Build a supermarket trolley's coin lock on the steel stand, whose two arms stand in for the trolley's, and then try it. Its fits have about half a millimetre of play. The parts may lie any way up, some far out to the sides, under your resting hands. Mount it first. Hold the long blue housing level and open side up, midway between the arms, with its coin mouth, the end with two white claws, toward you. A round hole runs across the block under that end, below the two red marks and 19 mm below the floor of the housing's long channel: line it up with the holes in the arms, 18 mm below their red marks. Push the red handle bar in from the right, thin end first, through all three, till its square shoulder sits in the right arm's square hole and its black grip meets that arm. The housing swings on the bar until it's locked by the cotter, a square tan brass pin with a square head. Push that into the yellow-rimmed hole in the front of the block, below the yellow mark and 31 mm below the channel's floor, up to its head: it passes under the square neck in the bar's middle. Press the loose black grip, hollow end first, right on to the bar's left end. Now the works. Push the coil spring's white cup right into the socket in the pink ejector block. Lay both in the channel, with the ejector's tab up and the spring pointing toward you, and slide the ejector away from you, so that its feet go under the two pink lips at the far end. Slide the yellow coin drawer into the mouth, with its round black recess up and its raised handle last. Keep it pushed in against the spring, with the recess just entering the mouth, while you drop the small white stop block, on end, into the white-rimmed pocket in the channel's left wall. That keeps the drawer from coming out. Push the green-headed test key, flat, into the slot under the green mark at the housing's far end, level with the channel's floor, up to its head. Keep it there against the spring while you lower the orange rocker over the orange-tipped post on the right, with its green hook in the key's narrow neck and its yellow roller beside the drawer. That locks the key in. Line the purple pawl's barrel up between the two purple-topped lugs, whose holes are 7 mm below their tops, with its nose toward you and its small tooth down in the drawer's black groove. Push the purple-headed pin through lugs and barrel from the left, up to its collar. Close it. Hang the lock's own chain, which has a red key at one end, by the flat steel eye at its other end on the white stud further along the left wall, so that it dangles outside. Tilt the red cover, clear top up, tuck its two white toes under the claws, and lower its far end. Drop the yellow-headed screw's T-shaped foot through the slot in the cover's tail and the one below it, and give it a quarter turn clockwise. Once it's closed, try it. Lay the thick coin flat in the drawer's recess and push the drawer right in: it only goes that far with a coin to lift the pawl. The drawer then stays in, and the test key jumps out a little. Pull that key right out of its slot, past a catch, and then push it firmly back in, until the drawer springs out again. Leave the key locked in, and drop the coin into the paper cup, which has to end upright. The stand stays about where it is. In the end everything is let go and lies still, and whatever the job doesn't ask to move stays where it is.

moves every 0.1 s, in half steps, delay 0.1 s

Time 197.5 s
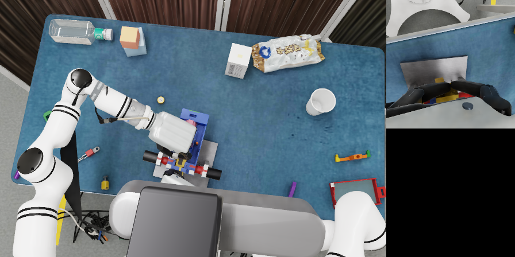C578 R487742263485596524406479525000e586677242 L490737285500593462596490474015e425679269

L497506506
L498504500508500503500e459504490
L502506498519500506500e413510479
L496506498527502507500
L498506500527502507500
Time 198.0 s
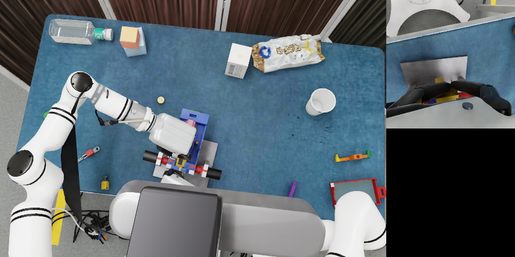C578 R487742263485596524406479525000e586677242 L490738285497595470596495473015e420679268

L498508500515500504500
L498510500
L496510500
L496510500
L496510500
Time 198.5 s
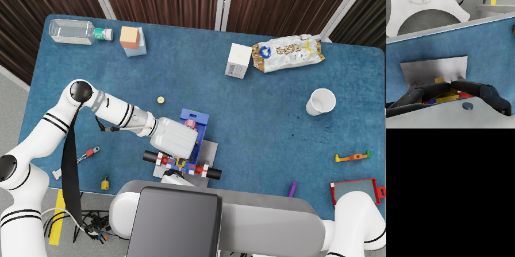C578 R487742263485596524406479525000e586677242 L490738284495597478596498472015e413679266

L496508500
L496508500
L496508500
L496508500
L496508500
L496508500
L496508500
L496508500
L496508500
L496508500
L496504500
L496500500
L494500501
L494498501
L496498498
hold
